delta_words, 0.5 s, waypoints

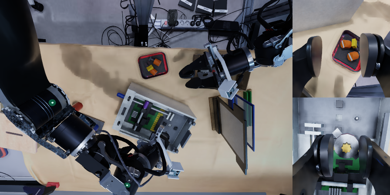R 44 399 -280, 46 87 -17, -36 1 -93, 28. L 110 422 -89, -83 33 -45, -55 -41 72, 43. Camera 553, -2 95 -32, 100 2 0

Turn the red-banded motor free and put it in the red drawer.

R left 183 up 1 away 9 tipaway 5 cw 23 tipleft 1 close 28 L left 10 up 3 near 14 tipright 1 open 1
